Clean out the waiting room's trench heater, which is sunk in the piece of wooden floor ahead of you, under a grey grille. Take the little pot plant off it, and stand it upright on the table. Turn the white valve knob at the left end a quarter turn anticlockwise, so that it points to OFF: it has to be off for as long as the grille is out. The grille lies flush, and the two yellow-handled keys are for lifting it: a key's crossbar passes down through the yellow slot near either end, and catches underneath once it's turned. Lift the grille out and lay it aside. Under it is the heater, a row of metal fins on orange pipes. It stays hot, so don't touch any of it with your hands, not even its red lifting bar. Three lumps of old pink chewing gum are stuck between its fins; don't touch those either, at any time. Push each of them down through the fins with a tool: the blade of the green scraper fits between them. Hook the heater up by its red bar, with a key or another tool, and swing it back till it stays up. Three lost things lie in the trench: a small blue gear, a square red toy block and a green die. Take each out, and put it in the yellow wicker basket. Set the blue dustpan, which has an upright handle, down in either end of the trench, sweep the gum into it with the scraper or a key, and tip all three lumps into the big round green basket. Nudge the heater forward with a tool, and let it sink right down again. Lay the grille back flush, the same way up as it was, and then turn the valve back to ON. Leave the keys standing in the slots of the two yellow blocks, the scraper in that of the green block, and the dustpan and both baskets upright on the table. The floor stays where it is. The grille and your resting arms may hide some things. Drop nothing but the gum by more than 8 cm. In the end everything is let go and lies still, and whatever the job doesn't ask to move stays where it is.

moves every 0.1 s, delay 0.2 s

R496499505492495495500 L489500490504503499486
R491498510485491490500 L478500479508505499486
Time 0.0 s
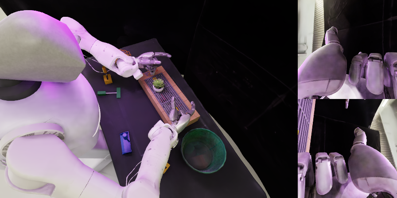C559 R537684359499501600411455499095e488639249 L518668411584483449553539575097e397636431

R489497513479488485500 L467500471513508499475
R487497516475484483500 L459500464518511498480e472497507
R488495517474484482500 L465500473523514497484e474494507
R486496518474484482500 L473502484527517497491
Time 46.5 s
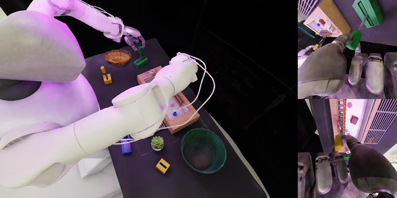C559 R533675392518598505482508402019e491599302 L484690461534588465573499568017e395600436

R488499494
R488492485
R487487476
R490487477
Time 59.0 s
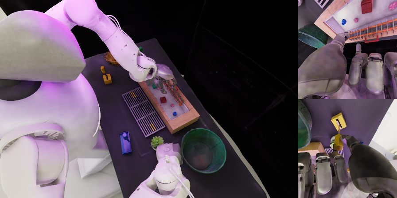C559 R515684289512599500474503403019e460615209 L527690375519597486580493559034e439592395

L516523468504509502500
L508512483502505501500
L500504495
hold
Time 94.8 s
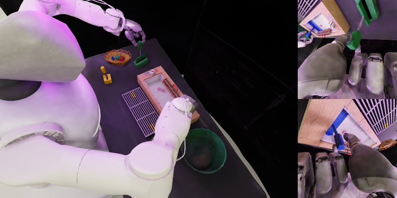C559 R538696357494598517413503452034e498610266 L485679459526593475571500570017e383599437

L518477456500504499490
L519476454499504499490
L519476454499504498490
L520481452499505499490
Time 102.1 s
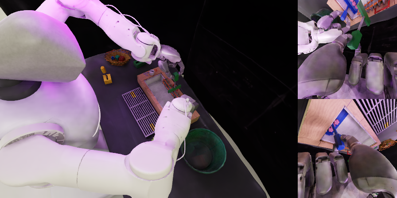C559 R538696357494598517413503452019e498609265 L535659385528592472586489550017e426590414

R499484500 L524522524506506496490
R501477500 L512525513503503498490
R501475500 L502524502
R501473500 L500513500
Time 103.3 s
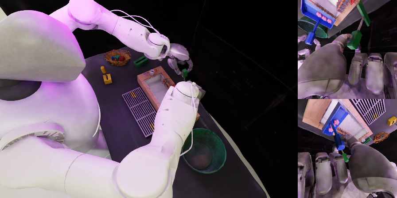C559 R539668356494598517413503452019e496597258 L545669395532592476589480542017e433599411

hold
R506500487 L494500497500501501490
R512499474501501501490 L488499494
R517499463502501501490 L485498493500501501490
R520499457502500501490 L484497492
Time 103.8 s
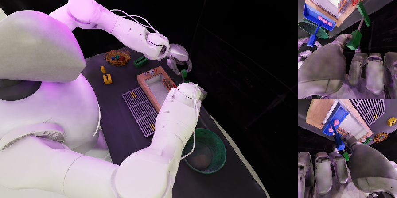C559 R541667351494598518412503452019e494598253 L542669394531592476589481541017e431598412

R521499455502501501490 L484493497
R521499454502501501490 L484489502
R521500454502500501490 L487485509
R522499454502501501490 L490483515
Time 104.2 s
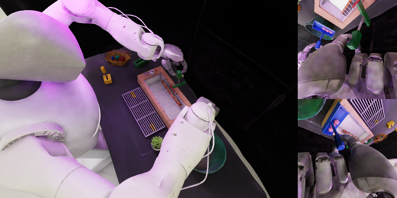C559 R549667334492598520412503452019e491599243 L536667392530592476590482540017e427593415

R521499454502501501490 L494490510
R521499454502501501490 L498498503
R521500455502501501490
R520500455502500501490
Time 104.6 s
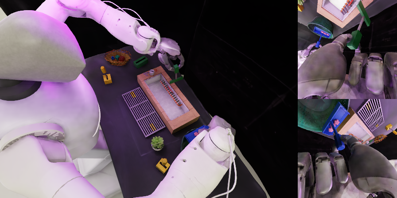C559 R558667314491597523412503453019e487601235 L533662396530592476589481541017e423590418

R517500462502500501490
R514500470
R507500484
R502500496
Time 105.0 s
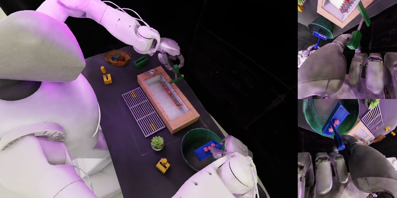C559 R567667294490596526411503454019e485603232 L533662396530592476590482541017e423590418

R500499500
hold
hold
hold
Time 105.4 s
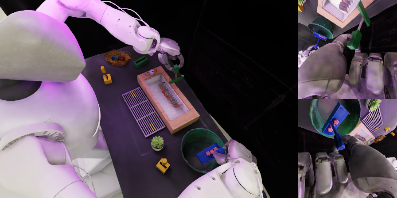C559 R567667293490596526411503454019e485603232 L532662396530592476590482541017e423590418

hold
hold
hold
R497500506492500496490 L491500512500498500490
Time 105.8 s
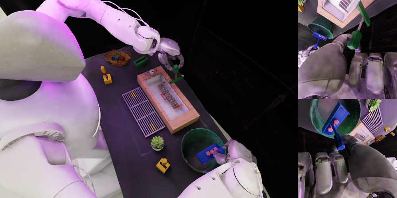C559 R567667293490596526411503454019e485602232 L532662396530592476590482541017e422589418

R494499513484500491490 L482500525499496501490
R491499518478500488490 L473498539498493502490
R489502521474500486490 L465498547498492503490
R488505524473500485490 L464500551498491502490
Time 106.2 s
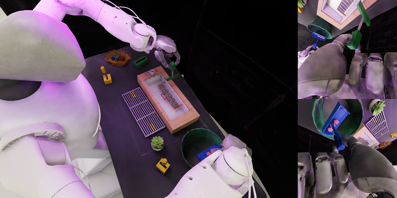C559 R565667298501600504412503453019e486599233 L525662405529593476588484546017e415588423

R487508524473500485490 L464503550497491502490
R487511524473499486490 L464508549497491503490
R487514524472499486490 L465512549497491503490
R489515520476499487490 L466517548498492502490
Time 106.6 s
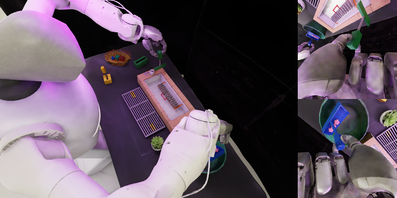C559 R560670308524590463412503452019e490594245 L509664428528593477581490558017e401588430

R492515516480499490490 L466520547498492502490
R496509508490500495490 L466523546497492503490e476517510
R498502502 L466525546498492503490e479518509
L472520537498493502490
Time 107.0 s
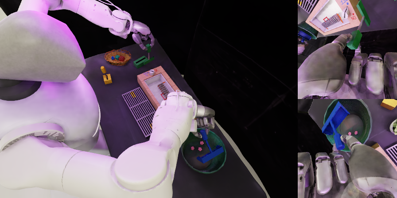C559 R556676314536572440413502451019e495594260 L494673449527593476574495567017e390592435

L479515528498495501490
L490508515
L498502504
hold
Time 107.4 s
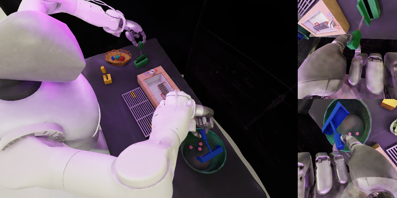C559 R556676314536572440413503451019e495594260 L484680461527593476569499573017e385597437

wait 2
R501490492508500505490 L500505500500502500490
R501479485516500509490 L499511499500504500490
R497473469522505508490 L499515499501504500490
R491472457525510507490 L500518500501504500490
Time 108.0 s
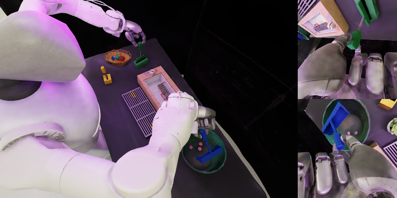C559 R556671311530581450413502451019e491594250 L484682461526593475571499570017e386598437

R480483454516518498490 L500517500
R472494454507520493490 L500515500
R482499475502514494490 L500508500
R481507474505511497490e479382557
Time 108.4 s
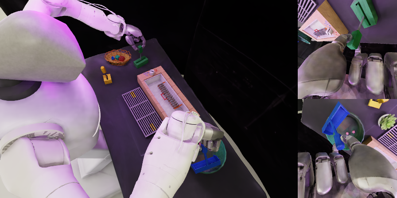C559 R548663292523591465404514474019e482593231 L484690461525594475573498568017e389601437

R469513460509514497490e469342600
R476517427516511501490e462360595
R489518398522509504490e461407555
R502519398527500506490e475458516
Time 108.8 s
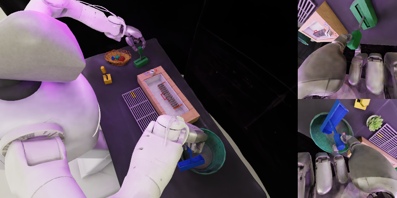C559 R535676297514596475405506470019e479581235 L484690461525594475573498568017e390602437

R504526416530489509490e494504485
R499535446524483510490e511535474
R495543467519483510490e517552470
R496531487509492506490
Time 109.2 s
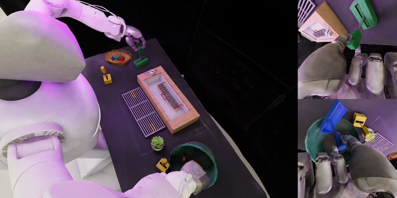C559 R535687270501599510408505462019e476572239 L484690461525594475573498568017e390602437

R498517498
R499508499
R500500500500500500490
R500500500
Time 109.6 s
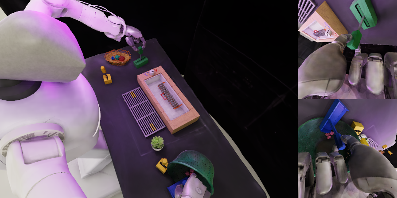C559 R535694267496598519411505455019e479582233 L484690461525594475573498568017e390602437

R500499500
R500496500
hold
hold
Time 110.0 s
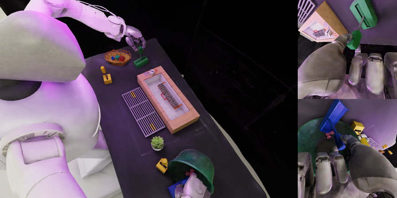C559 R535693268496598519410505456019e479582233 L484690461525594475573498568017e390602437

hold
hold
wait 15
R499495498
R498491497
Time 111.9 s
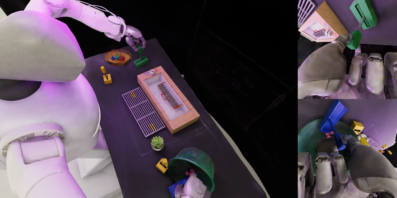C559 R535693268496598519411504456019e478581233 L484690461525594475573498568017e390602437

R498489497
R498489497e499488510
R499494499e502492510
hold
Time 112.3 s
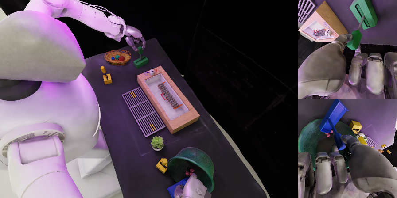C559 R534688266495598519410504456019e477578234 L484690461525594475573498568017e390602437

hold
hold
hold
R494500489502503500490 L500500500500499500532
R487501479504505500490 L500500500500499500532
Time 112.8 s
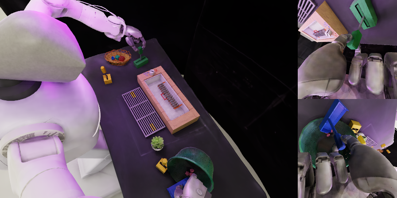C559 R534688266496598519411504456019e477577234 L484690461525594475573498568017e390602437

R483501475505507500490 L500500500500500500521
R481501472505508500490e496496498
R481503472505507500490e499499500
R481505472505507501490
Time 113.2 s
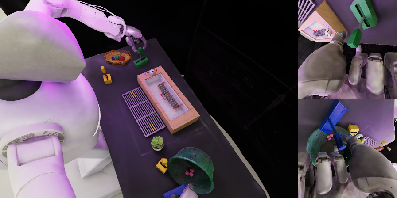C559 R527688255498597526406507466019e474577231 L484690461526593475573498568044e389601437

R488513484503504501490 L499487500
R496520495e509516497 L499473500
R499516498e509513500 L491466494502505500500
R499510500 L481464487505509501500
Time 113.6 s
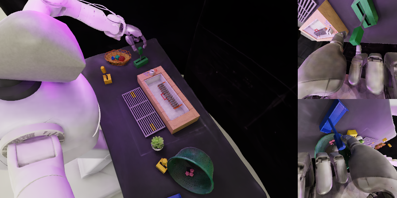C559 R521694248499595530404508472019e474579229 L484684461525593475573498568044e385599437

R500505500 L467478478509516502500
L456494469511522503500
L453501467511523504500
L453502467512523503500
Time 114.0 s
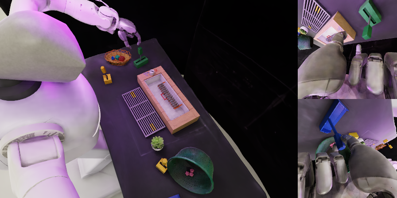C559 R521696247499595530404507472019e476582229 L470675450516597482588494547044e368598436

L454504466512523503500e428588483
L457506466511523503500e436610471
L450512466512523503500e449578464
L446516466512523503500e457537464
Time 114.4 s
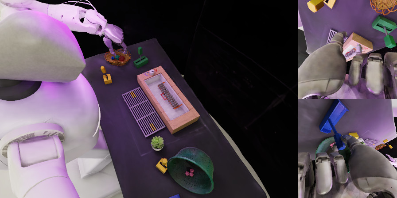C559 R521697247499595530404508471019e476582229 L451677435507600496599494511044e346613430

L459515474508517504500
L470510479507513503500
L485505489504507501500
L496502498
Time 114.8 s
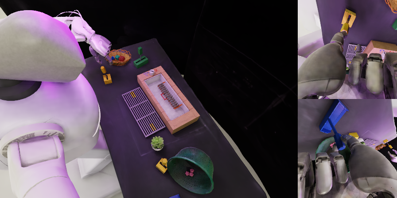C559 R521697247499595530404508471019e476582229 L433682422503599511598499481044e332629420

hold
hold
hold
R500500500500501500529
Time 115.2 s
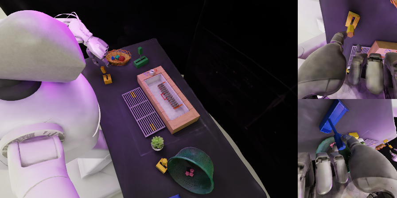C559 R521697247499595530404508471019e476582229 L432683422503599511598499480044e330628418

R500500500500501500529
R500500500500500500521
hold
hold
hold
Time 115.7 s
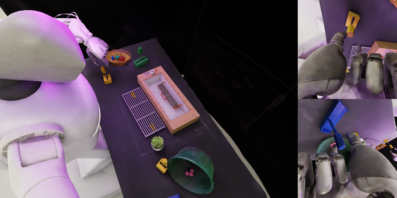C559 R521697247499595530404508472042e475581229 L432683422503599511598499480044e330628418

hold
R500486502
R500473504
R507466512497494495500
R514462520494489490500
R518464525492485486500
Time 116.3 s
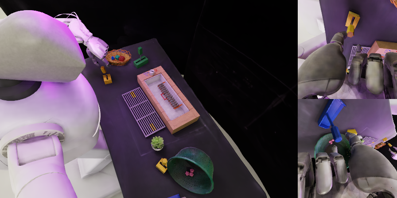C559 R522687250501596528406510468042e474574234 L432683422503599511598499480044e330628418

R520467528490482484500
R521471529490483484500
R522475529490483484500e497485523
R521486529491484486500e502494517
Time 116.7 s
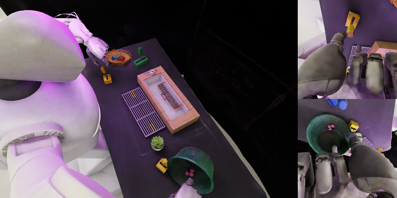C559 R531672262518597517421524444042e473564246 L432683422503599511598499480044e330628418

R521495530493487488500
R518502526494489491500
R515505521495491492500e508507503
R508504511498496496500e504504498
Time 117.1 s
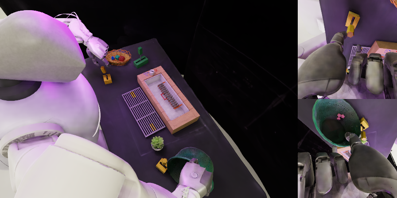C559 R540669275532594511440529425042e475562254 L432683422503599511598499480044e330628418

R502501502
hold
hold
hold
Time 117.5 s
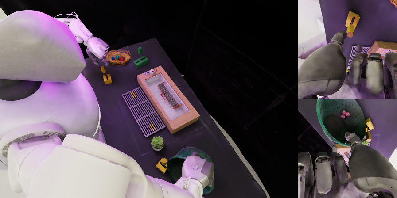C559 R542670278535593511444530423042e477564255 L432683422503599511598499480044e330628418

R505505506498499501492
R510511513496498502492
R511514516496498502491e509513491
R512515517496498502495e508515487
R512511516498500501493
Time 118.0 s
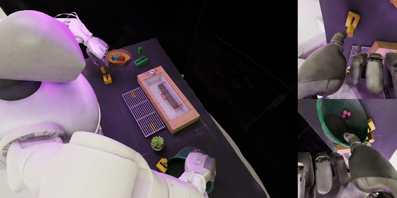C559 R545674282533594507446525420033e480567256 L432683422503599511598499480044e330628418

R510508515498500501495
R512504517497500500500
R513501520496500500500e505506503
R516503523495501499500e507508506
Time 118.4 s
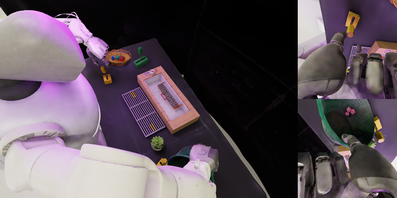C559 R551677290532595504446521419025e483571256 L432683422503599511598499480044e330628418

R517506525495501499500
R518508526495500500500
R518511526494500500500
R517515526494501500500
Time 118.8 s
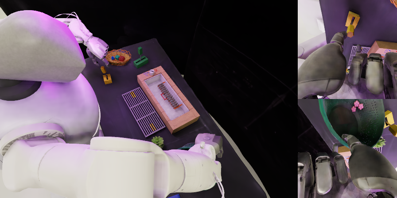C559 R558679301533594496445516418025e487576262 L432683422503599511598499480044e330628418

R516517526494500500500
R515519524494500500496
R514520522494500499500
R512521519494500499500
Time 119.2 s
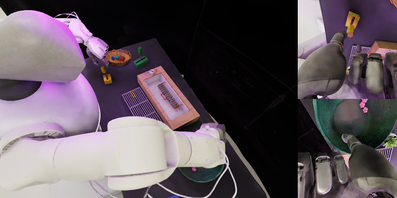C559 R566686312533593487444509417023e492583273 L432683422503599511598499480044e330628418

R511521517495500500500
R508519514495500500500
R506517511496500500500
R505515509497500500500
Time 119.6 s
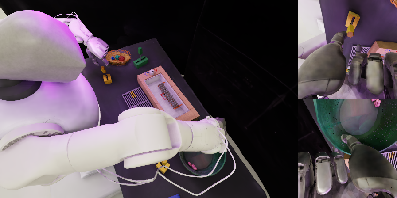C559 R571695319534592480444502417021e495593282 L432683422503599511598499480044e330628418

R504513507497500500500
R504512507
R503512506498500500500
R501507503
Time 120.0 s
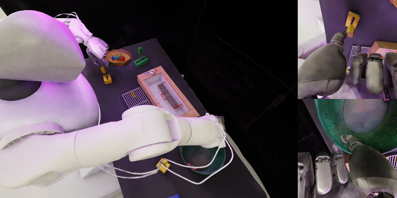C559 R574700322534591476444499417021e496600287 L432683422503599511598499480044e330628418

hold
hold
hold
R500490500500500500516
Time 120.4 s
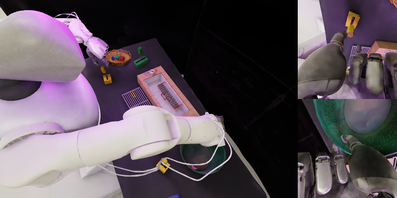C559 R574702323534590475444498417021e496601288 L432683422503599511598499480044e330628418

R500480501500500500516
R495469497500499501513
R488461494501497502508
R471464483503494504506
R455471473504492507500
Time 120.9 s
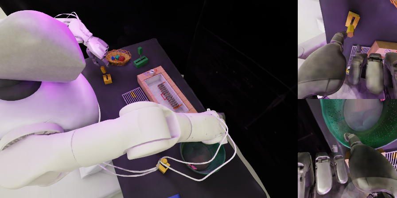C559 R571689322533591476446497416039e493590283 L432683422503599511598499480044e330628418

R449480469505491508500
R446489468505490507500e484472453
R445492468505490508500e483479451
R447493468506490508500
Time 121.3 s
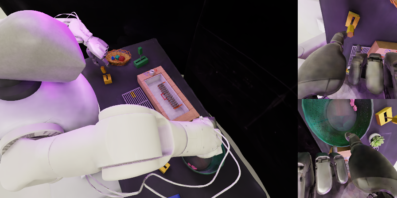C559 R548681309525596486460497409042e487574269 L432683422503599511598499480044e330628418

R446499468505490508500
R445503469505491508500
R456508476504494506500
R466512482503495504500
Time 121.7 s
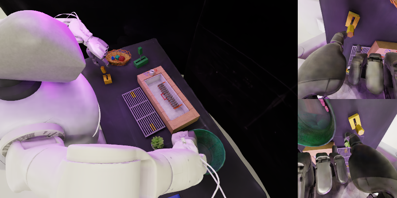C559 R524681295514599496474500403042e480568254 L432683422503599511598499480044e330628418

R483507491501497502500
R497501499
hold
hold
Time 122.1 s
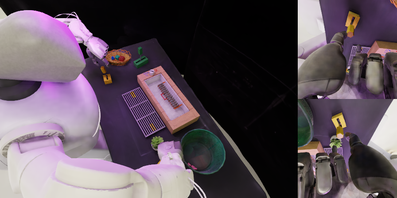C559 R515684290510599499478501402042e479568249 L432683422503599511598499480044e329628418

hold
R500513500 L497513498500500497500
R500526500 L494525497501500495500
R500527500 L496527498e499484504
R500525500 L498526499
R500514500500500500460 L499515499500500500460
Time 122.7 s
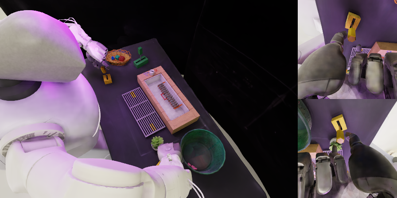C559 R515692290510599499478501402042e482572250 L431691421508599512598495481044e328627417

R500503500500500500460e500504494 L500503500500500500460e502495503
R501500501500500500485e499502494 L500500500500500500485e502495503
R500500500500500500484 L500500500500500500485
R500500500500500500484 L500500500500500500485
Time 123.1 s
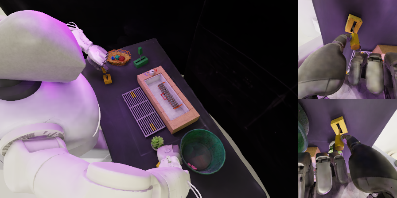C559 R515696290510599498478501402019e484576249 L431695421508599512598495481018e329623419

R500488500 L500489500
R500477500 L500478500
R501474501 L499475500
R500474500 L499475500e497488499
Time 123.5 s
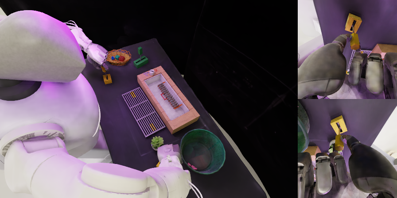C559 R515691290510599498478501402019e482573248 L431690421508599512598495480018e329623419

R500486500 L500486500e500486503
R501497500
hold
hold
